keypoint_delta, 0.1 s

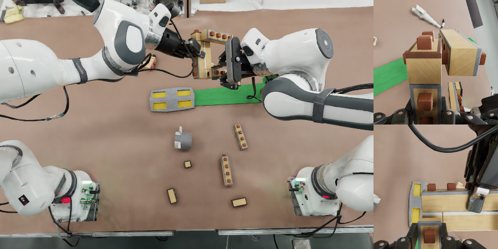R 95 662 437, -59 75 28, -7 -40 91, 31. L 36 656 503, 77 63 7, 62 -73 -29, 31. Camera 1032, -1 94 35, 100 1 0

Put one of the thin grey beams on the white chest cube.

R497502503498488529502512472 L500500500481523509519477491
